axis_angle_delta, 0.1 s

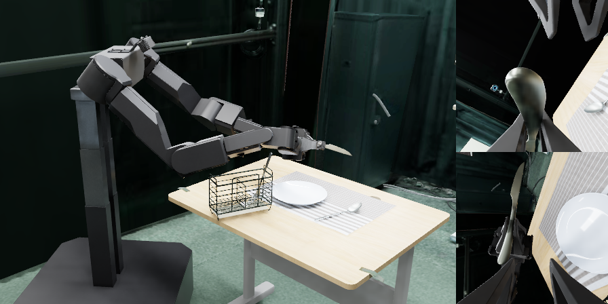R 636 -107 212, 33 82 -47, -8 -47 -88, 39. L 680 -16 203, 65 -74 18, -22 -41 -89, 12. Camera 560 -1767 802, -10 93 -34, 99 10 0

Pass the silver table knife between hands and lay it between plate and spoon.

right position: 0.2 3.5 1.4; rotation: 0.42 0.90 0.09 5.1; gripper: 4.0
left position: 0.5 0.1 -1.0; rotation: 0.71 -0.67 -0.21 4.5; gripper: 0.0
